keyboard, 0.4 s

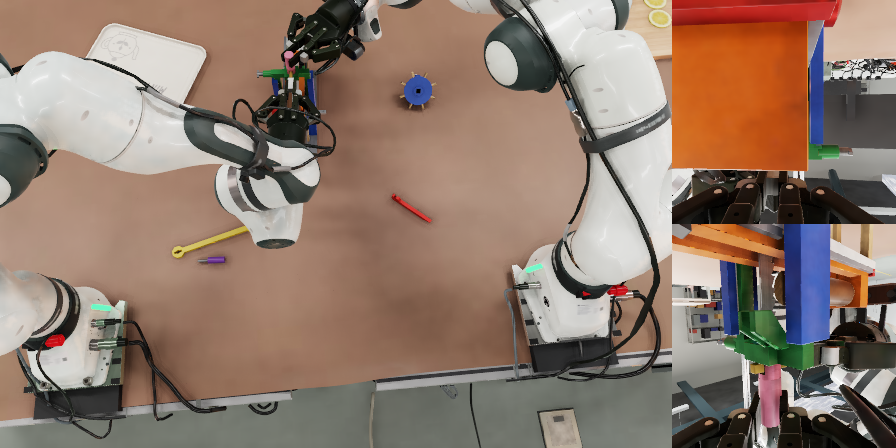R -101 827 651, -68 0 -73, 73 0 -68, 18. L -101 863 606, 3 10 99, -100 -1 3, 12. Camera 1088, -1 94 33, 100 1 0

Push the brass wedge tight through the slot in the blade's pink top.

R> s12 q1 x18 L> a5 r2 w10 q1 x12
